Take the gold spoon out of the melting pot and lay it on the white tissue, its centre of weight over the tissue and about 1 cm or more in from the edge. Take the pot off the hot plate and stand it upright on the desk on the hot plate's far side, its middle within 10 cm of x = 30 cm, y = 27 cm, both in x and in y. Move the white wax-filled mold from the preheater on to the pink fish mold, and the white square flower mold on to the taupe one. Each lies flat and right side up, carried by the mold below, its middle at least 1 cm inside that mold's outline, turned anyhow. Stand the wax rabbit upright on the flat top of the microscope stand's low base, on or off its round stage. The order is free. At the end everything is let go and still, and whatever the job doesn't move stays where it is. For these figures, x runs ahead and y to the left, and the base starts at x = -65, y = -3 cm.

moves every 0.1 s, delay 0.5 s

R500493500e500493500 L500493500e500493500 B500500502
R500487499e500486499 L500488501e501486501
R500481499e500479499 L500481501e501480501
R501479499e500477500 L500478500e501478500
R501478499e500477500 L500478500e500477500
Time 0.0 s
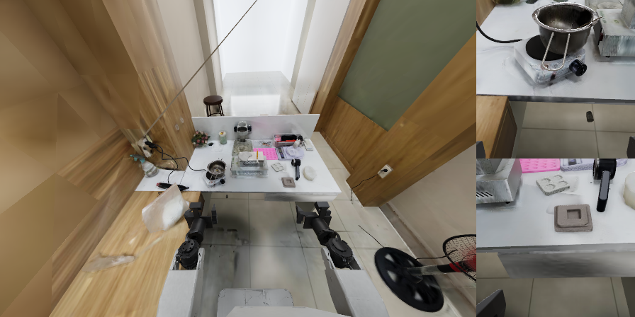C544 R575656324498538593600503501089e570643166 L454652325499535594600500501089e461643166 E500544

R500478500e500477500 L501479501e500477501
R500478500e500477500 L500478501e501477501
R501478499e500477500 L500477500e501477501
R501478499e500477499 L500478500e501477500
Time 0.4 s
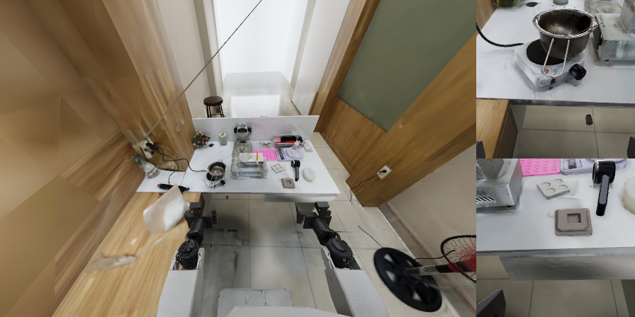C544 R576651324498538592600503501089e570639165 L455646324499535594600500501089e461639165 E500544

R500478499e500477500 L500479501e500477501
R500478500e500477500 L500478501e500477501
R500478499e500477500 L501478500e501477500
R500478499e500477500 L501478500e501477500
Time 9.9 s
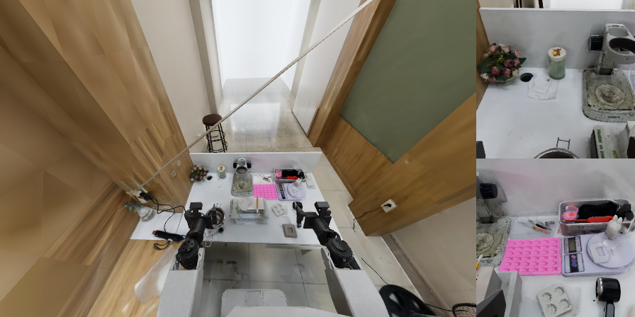C544 R569656327499538593600503500089e562644168 L448652328500535594600500500089e453644169 E500544

B520497500
B520497500
B520497500
B520498500
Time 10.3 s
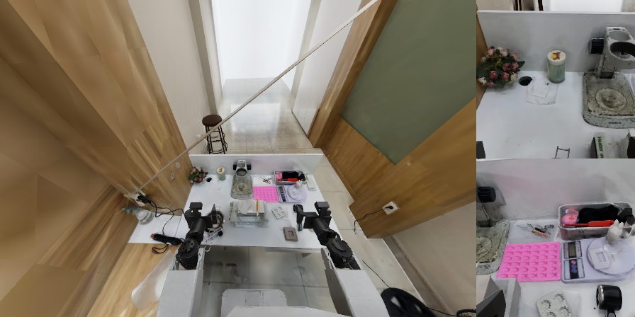C545 R575658327498538592600503501089e569646168 L453653327499535594600500501089e460646168 E500544

B520498500
B520498500
B520498500
B520497500
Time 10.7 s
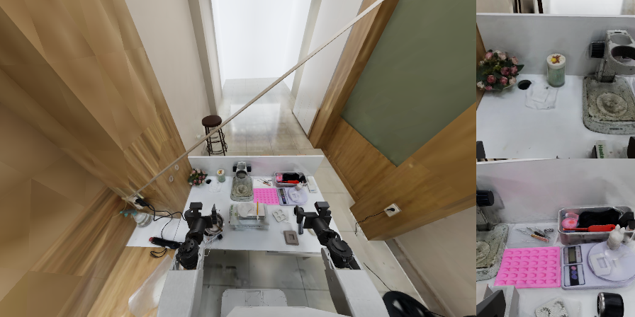C545 R575657324499538592600503500089e569645165 L454653325500535594600500501089e460645165 E500544

B520497500
R500498500 B519497500
B519497500
B519498500
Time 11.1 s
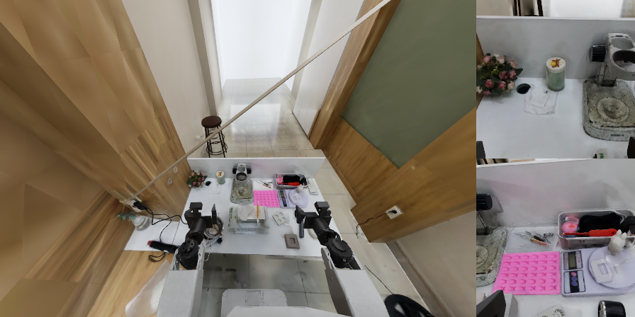C545 R574656326499538593600503500089e567643167 L453651327500535594600500500089e459643168 E500544

B520498500
B520498500
B520498500
B520497500
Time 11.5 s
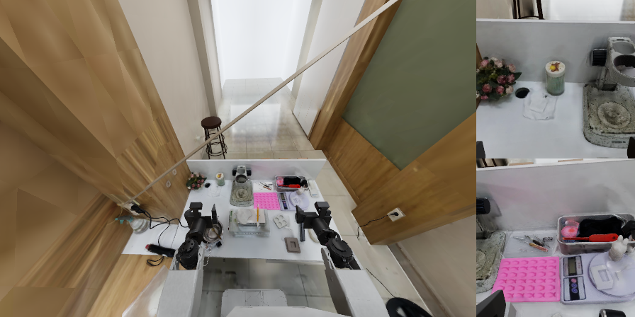C545 R576661327498538592600503501089e570649169 L455656328499535594600500501089e461649168 E500544

B520497500
B520497500
B520498500
B520498500
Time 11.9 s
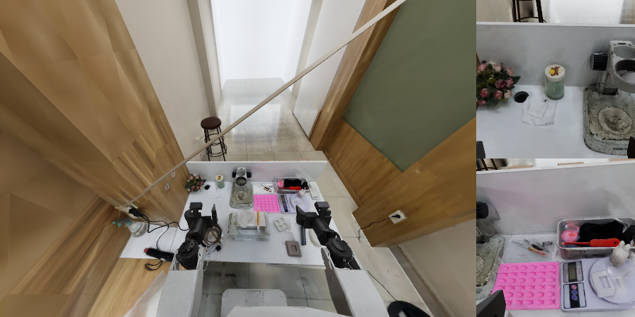C545 R576657323498538592600503501089e571645165 L455652324499535594600500501089e462645165 E500544

B520498500
B520497500
B520497500
B520497500
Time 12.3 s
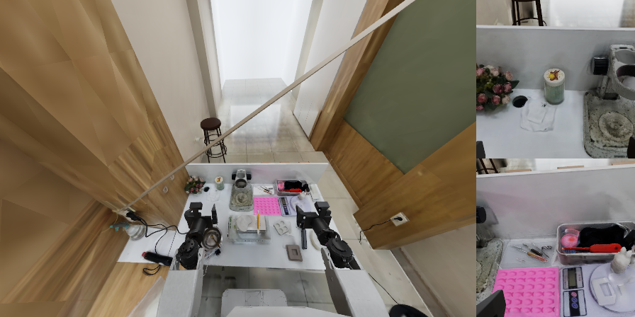C544 R576655326499538592600503500089e570643167 L455650327499535594600500501089e461643168 E500544

B520498500
B520498500
B520498500
B515498500
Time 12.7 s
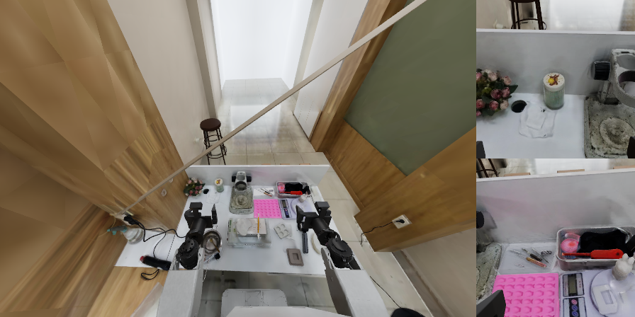C544 R574656324498538592600503501089e568644165 L452652325499535594600500501089e459644165 E500544

B510498500
B505498500
hold
hold
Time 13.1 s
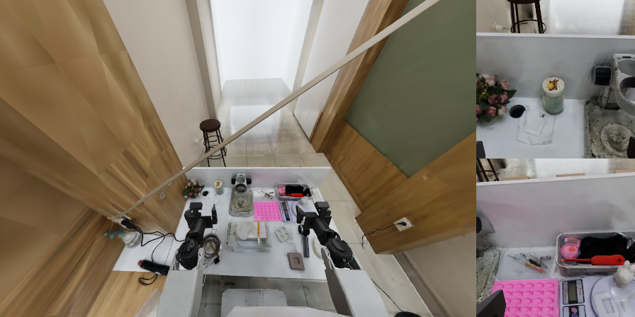C544 R572655324499538593600503500089e565643165 L451650325500535594600500501089e456643166 E500544

hold
L499501498500503501500
L499503497500506502500
L498507494499511505500
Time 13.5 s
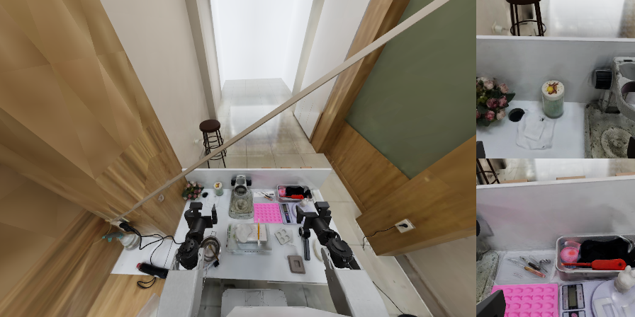C544 R576658325498538592600503501089e570646167 L455654326499535594600500501089e460646167 E500544

L495513490499515507500
L494517487499519508500
L493518486498521509500
L494518487498522509500
L494517487499522510500
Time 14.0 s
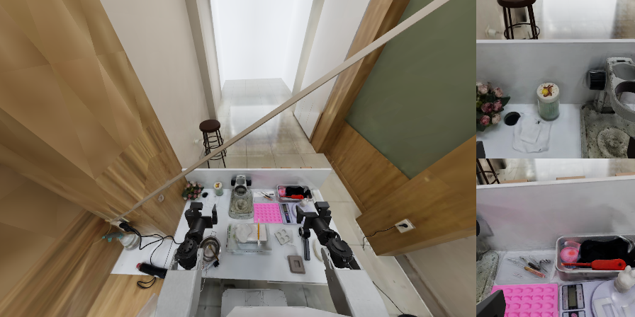C544 R576658325498538592600503501089e570646167 L456654326506534594600502493089e454645166 E500544

L494518486498522510500
L494518486498522510500
L493517487499522510500
L492516488499522510500
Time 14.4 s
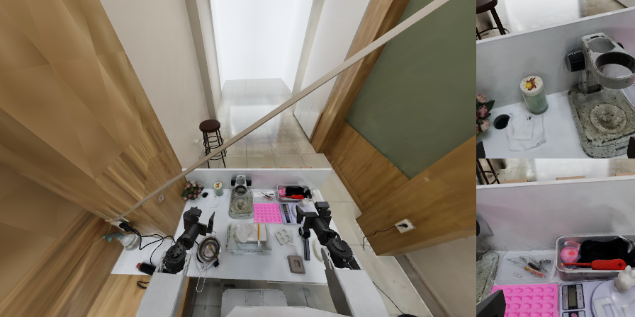C544 R576658325498538592600503501089e570646167 L455660321528537589593512466089e435641164 E500544

L493517488498522509494
L493516488499521509494
L494516489499521509493
L494514490499521509500
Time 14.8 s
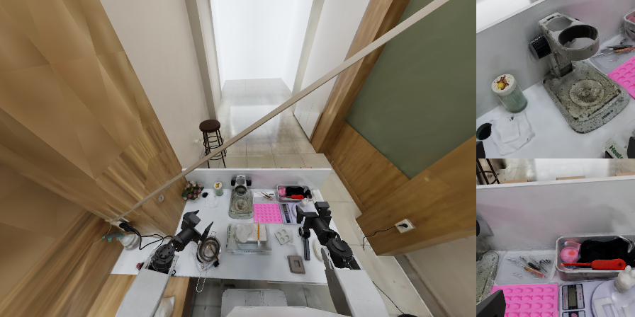C544 R576658325498538592600503501089e570646167 L454667316549542577576522439089e414634167 E500544

L493514491500522509492
L492513491500522509494
L492514490500521510491
L492513491500521510494
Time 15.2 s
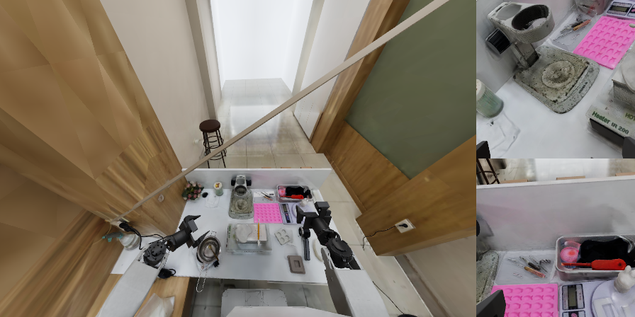C544 R576658325498538592600503501089e570646167 L452674310564550558552528419081e399627174 E500544

L492513491499521509488
L492513493500521508492
L491511494500521509487
L492512493500521509492
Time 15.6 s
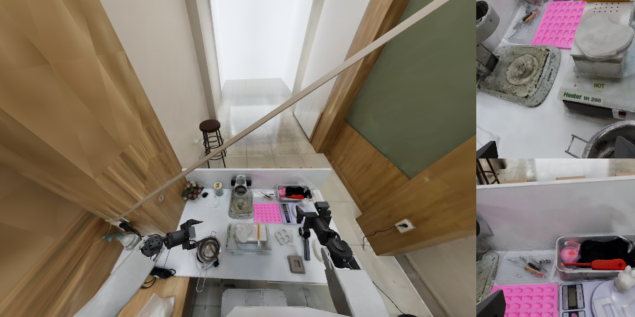C544 R576658325498538592600503501089e570646167 L451681305572559537521532408070e388621183 E500544

L493511494500521508486
L492512495500520508491
L494514494500520508486
L496516493501520508492
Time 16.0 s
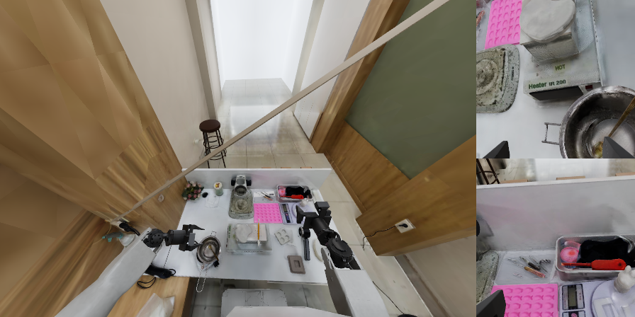C544 R576658325498538592600503501089e570646167 L449688299572568513488531406054e382618192 E500544

L504520493501515506492
L512524494500510504500
L515521495500505501500
L517517496
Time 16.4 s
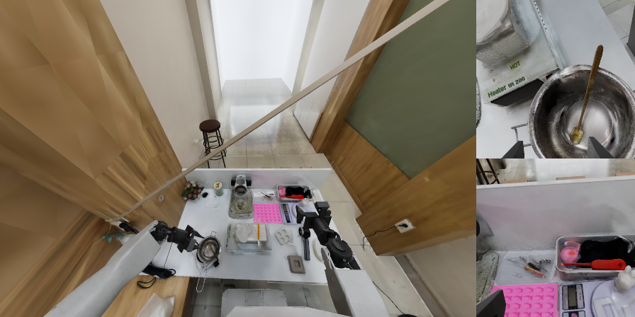C544 R576658325498538592600503501089e570646167 L447695294565576492457527414035e381618201 E500544

L512511499
L509511498
L508508499
L508508499
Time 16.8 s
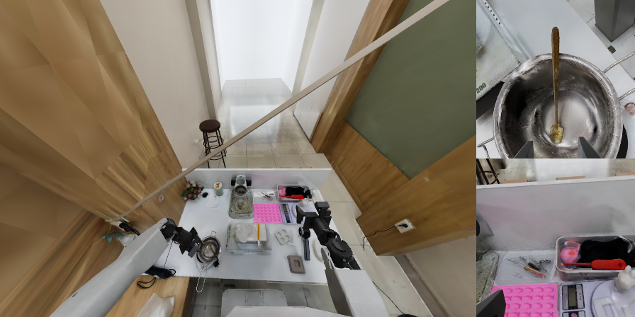C544 R576658325498538592600503501089e570646167 L449705291557580481441524423028e383622205 E500544

L507504499
L504500500
L501498501
L500498501
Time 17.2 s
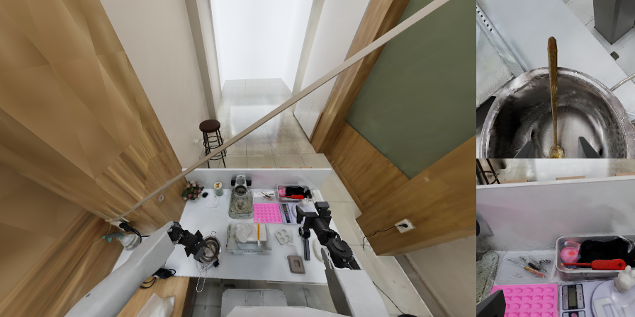C544 R576658325498538592600503501089e570646167 L452710290556580482441524423028e387625205 E500544

L500498501
L501498501
L500498501
hold
